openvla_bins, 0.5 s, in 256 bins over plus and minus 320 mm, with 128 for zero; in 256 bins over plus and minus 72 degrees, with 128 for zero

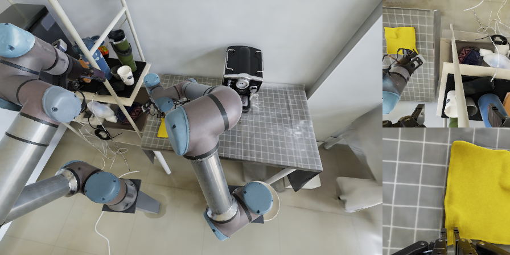R -177 -74 1085, 4 50 87, -7 87 -49, 11. L -394 -196 697, 7 0 100, -100 -5 7, 88. Camera 930, -4 -49 -87

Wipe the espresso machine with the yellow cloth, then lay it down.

128 128 128 128 128 128 116 128 128 128 128 128 128 255
